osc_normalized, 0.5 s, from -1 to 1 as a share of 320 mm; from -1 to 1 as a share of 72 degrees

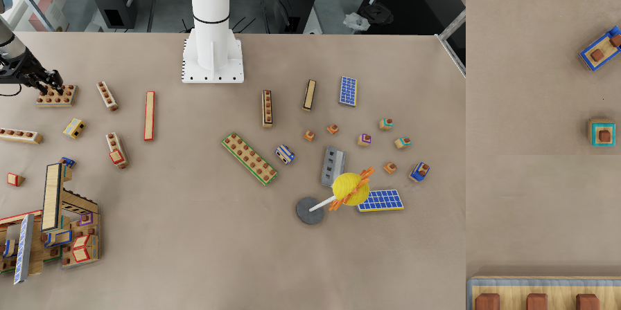R 188 -607 31, 0 0 -100, -1 -100 0, 54. L 454 789 224, -4 0 -100, 10 -100 0, 88. Camera 800 5 697, -43 7 -90, 6 100 5

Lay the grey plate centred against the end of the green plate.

[0.000, 0.000, 0.001, 0.000, 0.000, 0.000, 0.69, 0.000, 0.000, 0.000, 0.000, 0.000, 0.000, -1.00]
